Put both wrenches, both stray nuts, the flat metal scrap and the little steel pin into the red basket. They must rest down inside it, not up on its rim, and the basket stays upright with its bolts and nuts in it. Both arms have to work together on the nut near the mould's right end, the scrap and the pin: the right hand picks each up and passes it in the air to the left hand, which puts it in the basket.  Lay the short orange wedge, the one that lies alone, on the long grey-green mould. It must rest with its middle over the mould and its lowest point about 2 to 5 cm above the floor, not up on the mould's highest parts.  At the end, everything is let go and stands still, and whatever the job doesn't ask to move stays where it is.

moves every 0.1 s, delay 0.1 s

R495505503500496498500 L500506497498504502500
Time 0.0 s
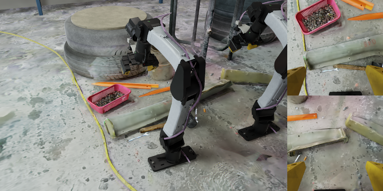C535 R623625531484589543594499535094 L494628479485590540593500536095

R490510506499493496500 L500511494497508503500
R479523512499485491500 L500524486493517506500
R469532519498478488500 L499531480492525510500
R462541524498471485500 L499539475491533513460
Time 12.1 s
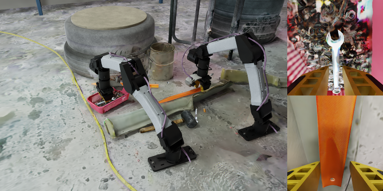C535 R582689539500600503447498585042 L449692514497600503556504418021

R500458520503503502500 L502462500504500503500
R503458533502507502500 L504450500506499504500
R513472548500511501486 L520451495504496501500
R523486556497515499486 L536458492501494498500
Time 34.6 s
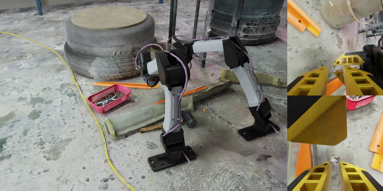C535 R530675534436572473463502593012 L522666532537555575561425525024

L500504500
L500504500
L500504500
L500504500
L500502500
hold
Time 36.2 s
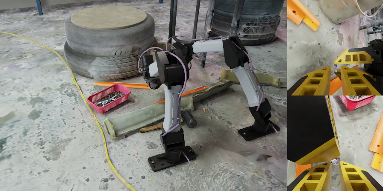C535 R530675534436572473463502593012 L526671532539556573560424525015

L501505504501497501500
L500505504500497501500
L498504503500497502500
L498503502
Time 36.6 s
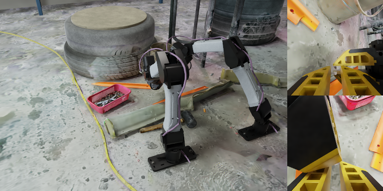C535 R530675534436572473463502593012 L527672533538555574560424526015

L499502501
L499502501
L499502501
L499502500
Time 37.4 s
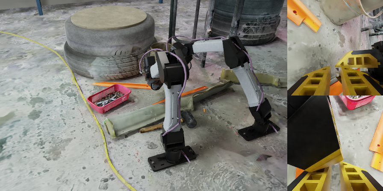C535 R530675534436572473463503593012 L527673533536556574560425527015

hold
L500499500500501500490
L500499500500501500490
hold
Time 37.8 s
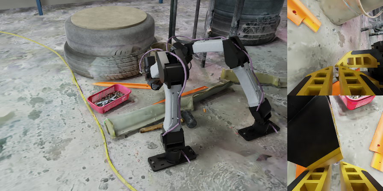C535 R530676534436572473463503593012 L527672534537556575560425527005

hold
hold
hold
R500499501500500500517 L499500500500500500506
R500499501500500501517 L499499499
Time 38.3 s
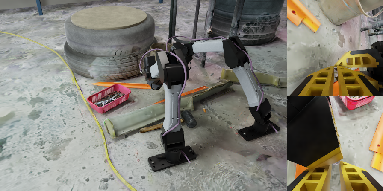C535 R530675534436572473463502593017 L527673533537556574561425527005

R508493504500502499511 L492492498
R516487507498503497500 L485485496499500501500
R527490516494512491500 L469489496494500503500
R536492524491519485500 L455492498490500506500
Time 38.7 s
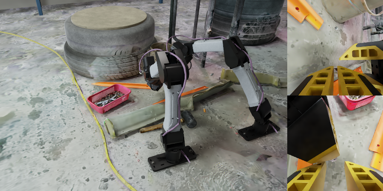C535 R531673535436572473465504594028 L524672532536559572561427530005

R546501530487528479500 L444499497485501509500
R551507532485533475500 L442511491478502510500
R554515532484537473500 L442518485474503510500
R555519531484539472500 L441518481472503511500
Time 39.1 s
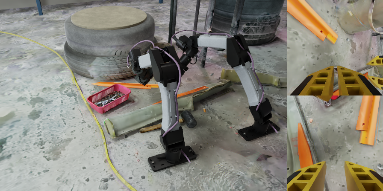C535 R543670546442579482494517598028 L504670535529572564567438540005

R556522531484541472500 L441517478471502511500
R556521532486543473500 L441517476470502511500
R556519532488544474500 L442520475470502511500
R556516533489545476500 L442523474469501511500
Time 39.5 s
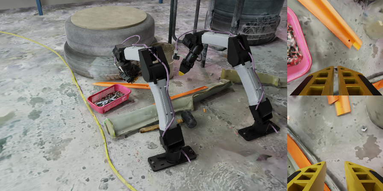C535 R557674556455589492536526590028 L483673535519587545574457551005

R556513533491546478500 L450529473472501509500
R557512533493546479500 L457532472474500509500
R558511533494547480500 L475533473479500505500
R557511533496547481500 L487531478484500502500
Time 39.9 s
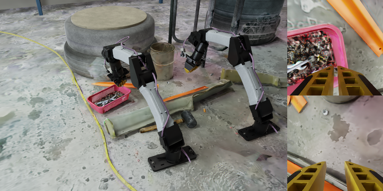C535 R571675567469595503574522564028 L467682532510596526578476558005

R557511533498548482500 L495524483489500500500
R558512532499549483500 L497517489494500500500
R557512533501549485500 L497511492496499500500
R558512534503549487500 L497508493497499500500
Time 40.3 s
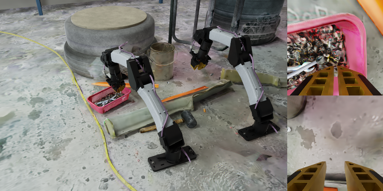C535 R585677578484598513596513525028 L467688529511598519579480558005

R558514534506549488500 L496505495
R558514535508549489500 L496504495
R556514537511549490500 L496504495
R555515538513548491500 L496504495
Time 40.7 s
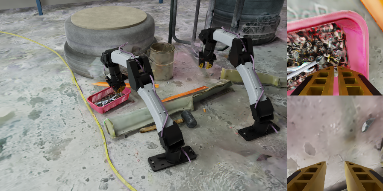C535 R599680587499598521598505480028 L467688529511598518579480558005

R549519535513543492500 L497504495
R544522532513537493500 L498504496
R532527522509526494500 L500504497
R524533513504517493500 L501503498
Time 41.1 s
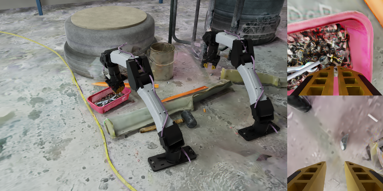C535 R610685596510595529585507448028 L466688528510598518578481559005

R517532506501510493500 L501502498
R514528503500506493500 L502502498
R513518501500505494500
R513510501500504494500
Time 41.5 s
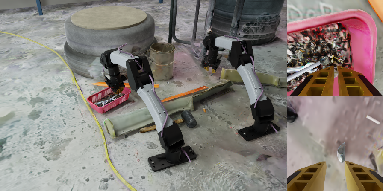C535 R611692597513595528582506443028 L466689528511598516578481559005

R513508501500504494500 L500498501
R513508500500503493500 L500497501
R513508500500503493500 L500497501
R513507500500503493500 L499497502
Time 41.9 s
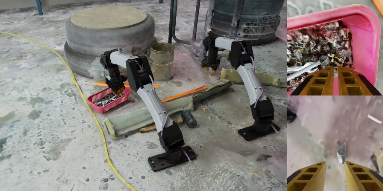C535 R611693598513595529582506442028 L467690527511598516578481559005

R511507499500503494500 L499497501
R509507498499502496500 L500497501
R506505498499501497500 L499497502
R503502500 L499497502
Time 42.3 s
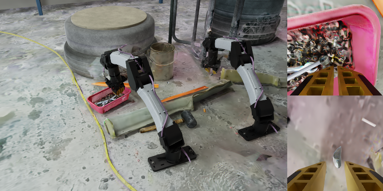C535 R614694597518594528581502441028 L467690527511598516578481559005

L499497501
L499497502
L500498501
hold
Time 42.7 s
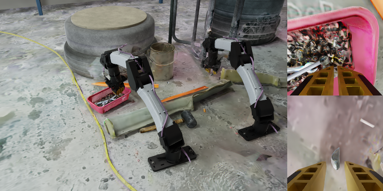C535 R614695597519594528581501441028 L466689528510598517578481559005

hold
hold
L500499500500500500514
L500499500500500500509
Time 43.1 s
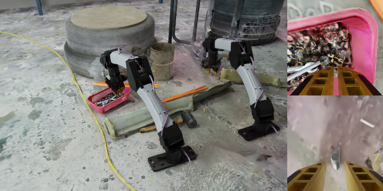C535 R614695597519594528581501441028 L466689528510598517578481559009

L500489500501500501505
L500478500
L505469504503500503500
L511464507504500503500
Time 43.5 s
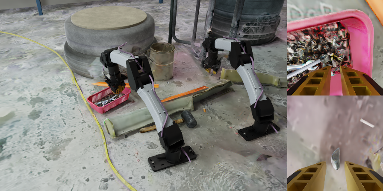C535 R614695597519594528581501441028 L466685529509598519578481559015

L530476514506501506500
L545478524510501510500
L560479537515502514500
L562477551521502518500
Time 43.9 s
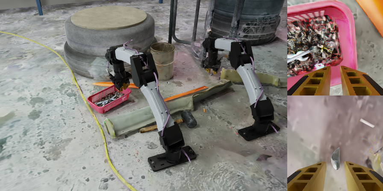C535 R614695597519594528581501441028 L479683530506598519580484558015

L557481556525500520515
L552484555526498521515
L550484554526497521508
L549482556527496521500
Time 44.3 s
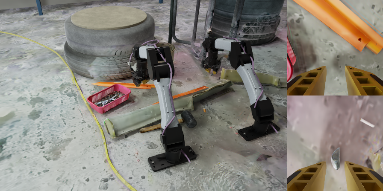C535 R614695597519594528581501441028 L501683543492593535585488551029

L551481556527496521500
L551481553527496521500
L551487552527495521500
L550498549525495520500
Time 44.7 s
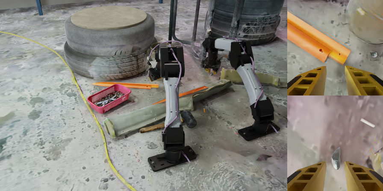C535 R614694598519594529581502441028 L522679559477580555589494546029

L545513543522494519500
L540520539519494517500
L523520530516494513500
L509515524515494509500
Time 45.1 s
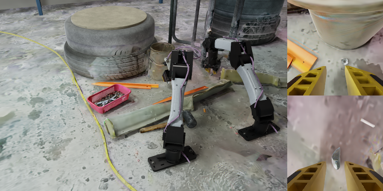C535 R614694598519594528581502441028 L539690568466568565589503545029

L499508516512495505500
L494505512510495503500
L495504507507497502500
L496504504505497502500
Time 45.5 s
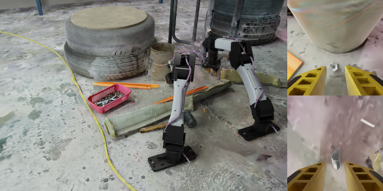C535 R614694598519594528581502441028 L540691572463562569588501547029

L496506502503498502500
L496507500502498502500
L496508500501498502500
L496509499501498502500
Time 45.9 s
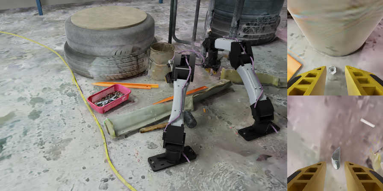C535 R614694598519594528581502441028 L540691573462560570588500547029

L496508499501498502500
L497506499
L498501500
L500498501
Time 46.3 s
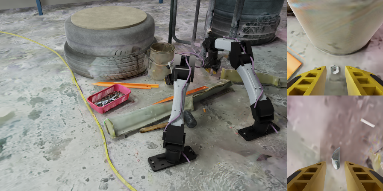C535 R614694598519594528581502441028 L539694572460559570587502549029

L500498501
hold
hold
hold
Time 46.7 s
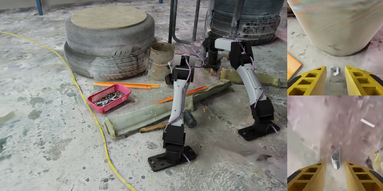C535 R614694598519594528581502441028 L539693572460559570587501549029

R501504500500501500500 L500506499
R501508501500502500500 L499512499
R501514500 L499519498
R501519500 L499523497
R501519499 L499521497
R501518498 L499518496
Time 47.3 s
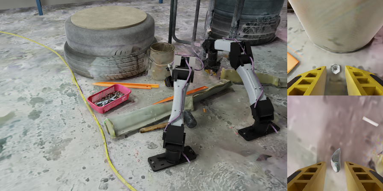C535 R614698597519594528580501441028 L539697572460557571587500549029

R501510500 L500515496
R500507499 L500512496496500500500
R500507499 L500512496495500500500
R500507498 L500512496495501500500
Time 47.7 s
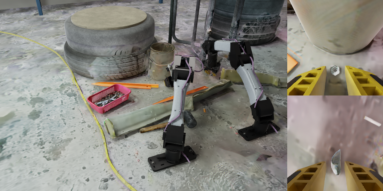C535 R614698598519594529580502441028 L539697572459556572587499550029

R501507498 L500512496495501501500
R500507498 L500512496495501501500
R500507498 L500512496495500500500
R500507498 L500512496495500500500
R501507498 L500512496495501500500
R501507498 L500512496495501500500
R500507498 L501511496496501500500
R500507498 L500511496496501500500
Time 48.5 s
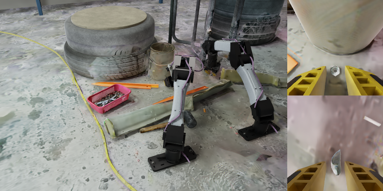C535 R614698598519594529580502440028 L538697573459556572587500550029

R500507498 L500511496496501500500
R500507498 L500511496496501500500
R500507498499500500481 L500511496496501500480
R500507498499500501481 L500511496497501500480
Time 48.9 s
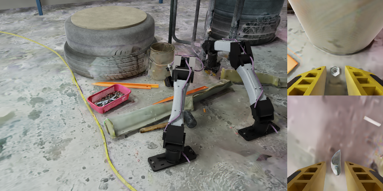C535 R614698598520594529580502440020 L539697573459557572587500550020

R499507497499500501489 L500511495496501500489
R498507497 L500511495497501500500
R497488498 L500490495497501500500
R496468498 L500468496497501500500
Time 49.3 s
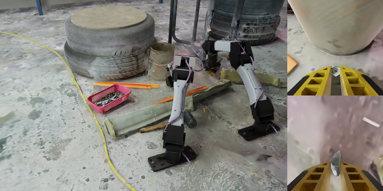C535 R614698598520593529580502440013 L539697573459556572587500550012

R493457497499497502505 L499457496496501500505
R491451496501495502500 L498446496
R482456482496484502500 L486433490498500497500
R472457472492474503500 L474420487499500494500
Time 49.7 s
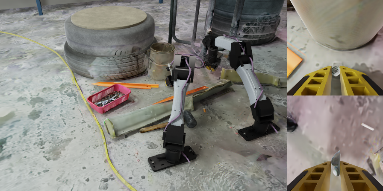C535 R613691598517594528581503441013 L538696569459565564587508548012

R459453466492463506500 L458414480499499492500
R450447465493457509500 L448414476499499490500
R447450463494453511500 L444426471497500489500
R448459460493452512500 L445442466494502489500
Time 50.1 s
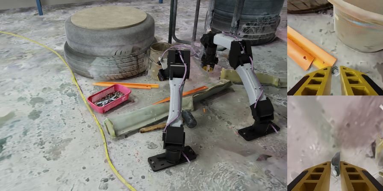C535 R601685589502598520596503472013 L520681560462575554585505552012

R450467458493451513500 L447457463492503489500
R450470457493450514500 L448463463491504490500
R450469456496450516500 L448465466492505490500
R448468456498450518500 L447463470494505491500
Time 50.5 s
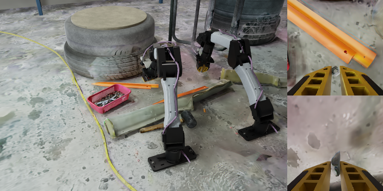C535 R587684579485599506598514515013 L500682546472589535584505553012

R448468456502451521500 L444465477496505491500
R448468456505451523500 L442473480496506492500
R448469456508453525500 L440480484493506492500
R445467461512454529500 L440487485490506491500
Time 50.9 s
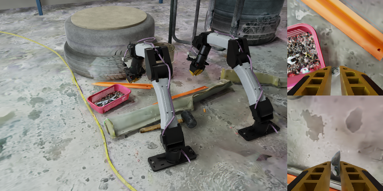C535 R574683566468594491579531553013 L478677537481595526584501554012

R444466463515455531500 L450495488493506494500
R443465464517456533500 L462499487497506497500
R443463465519458535500 L483508488498507498500
R443461465520459536500 L492512500500506499500
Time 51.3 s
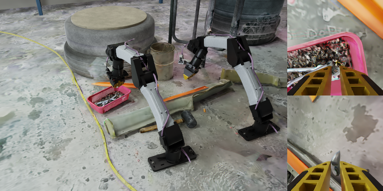C535 R560683554451585481542542580013 L461683530489598515584501554012

R444459464522461538500 L498512509502505500500
R444457464524462540500 L500512512502504500500
R445460463525465541500 L499501513504503502500
R445462465527467542500 L498490513506503503500
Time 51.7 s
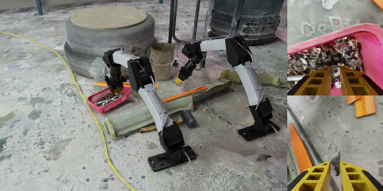C535 R545681543436572473500536593013 L461692529494599510585500552012

R451465470525472539500 L497482513507502504500
R457466476524476536500 L496479514508502504500
R468467486519483529500 L497479514508502504500
R477468491515488523500 L497479514508502504500
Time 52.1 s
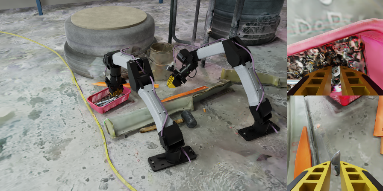C535 R533683535424557468471515595013 L461693529494599509586500551012

R485466495511492518500 L497480514508502505500
R490467495508494514500 L496480512507501504500
R492468494506495511500 L497481510506501504500
R494468493505495509500 L499482507505500503500
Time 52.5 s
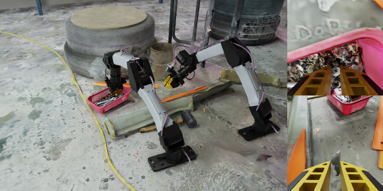C535 R531682536421553469468508595013 L461692531493599513586500551012

R495468493504495508500 L499485504503500502500
R495469492504495508500 L500490502
R496472493503496507500 L500497499
R497481495502497505500 L501503497
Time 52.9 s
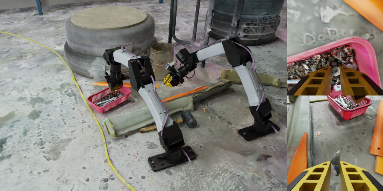C535 R530676534419550469465503594013 L460687533490598517587500550012

R499493497 L502505496
R500502500 L501504497
R500505501 L501504498
R500505501 L500503498
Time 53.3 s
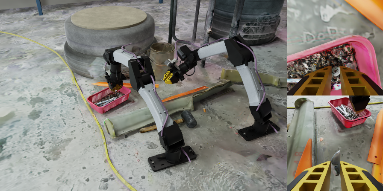C535 R530673534418548468464501593013 L460687532491598516587500550012

R500505501 L500503499
R500505501 L500503500
R500505501 L499503500
R500505501 L499503500
R500504501 L499503500
R500504501 L500504500
R500504501 L500504500
R500504501 L500503500
R500504501 L500503500
R500504501 L500503500
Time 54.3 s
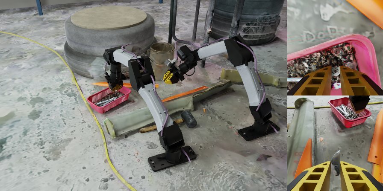C535 R530674534418548467464501593013 L461687532491598516587500550012

R500502501 L500504500
L500503500
L500503500
L500503500
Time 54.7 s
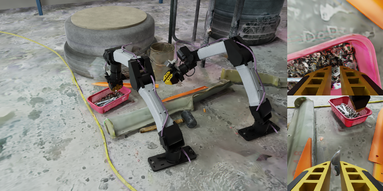C535 R530674534419548467464502593013 L461687532491598516587500550012

L500503500500500500514
L500503500500500500511
L500493500502500501507
L500482499503500502500
